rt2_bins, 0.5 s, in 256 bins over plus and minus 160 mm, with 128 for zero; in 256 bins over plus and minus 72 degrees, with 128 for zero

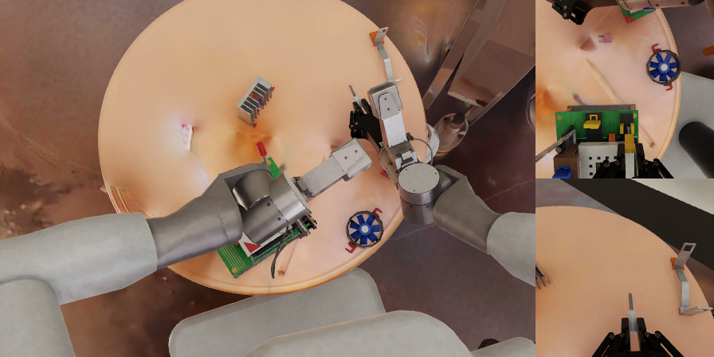R 473 -266 60, 83 5 -56, 6 -100 0, 9. L 300 -86 163, 7 -26 -96, -96 -28 1, 12. Camera 113 32 1304, 22 -7 -97, -30 -95 0

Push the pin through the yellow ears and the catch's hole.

0 43 181 151 132 108 147 255 129 127 115 128 128 128 255
